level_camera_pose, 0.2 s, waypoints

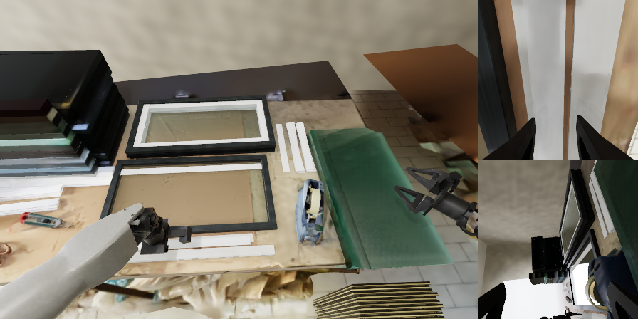R 482 587 354, -65 15 74, 10 99 -11, 86. L -241 778 225, 1 100 0, 4 0 -100, 34. Base. Head 0 54. Camera 808, 0 81 59, 100 -1 0
R621647339435515574510599489086 L440694306501600500504500400034 B500500500 E500500

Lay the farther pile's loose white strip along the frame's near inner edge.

L440696307501600500504500400034
